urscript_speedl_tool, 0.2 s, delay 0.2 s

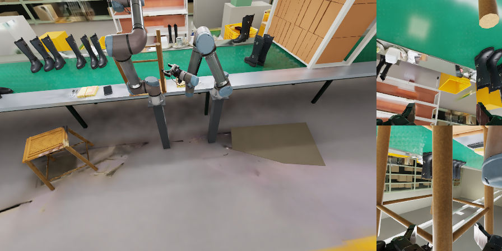R -209 609 1215, -84 -13 54, -55 8 -83, 84. L -585 252 1579, -31 57 76, -88 13 -45, 87. Camera 906, -1 74 67, 100 2 0

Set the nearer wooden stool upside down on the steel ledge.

speedl(in_tool([0.002, 0.001, 0.001, 0.00, 0.00, 0.00]), a=5) # right
rq_move(12) # right
speedl(in_tool([0.000, 0.000, 0.000, 0.00, 0.00, 0.00]), a=5) # left
rq_move(1) # left
